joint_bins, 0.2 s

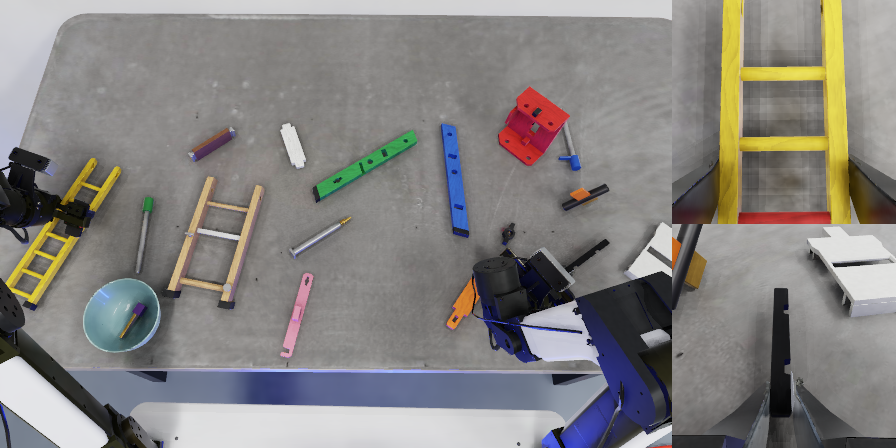R joints 19 102 21 28 63 51, 299 -365 21, 53 -76 -38, -82 -57 0, 10. L joints 33 116 78 -32 22 49, 401 489 28, 44 -14 -89, -33 -94 -1, 61. Camera 13 15 839, 41 1 -91, 2 -100 0

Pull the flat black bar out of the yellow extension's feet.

128 128 128 128 128 128 0 128 128 129 127 128 128 58
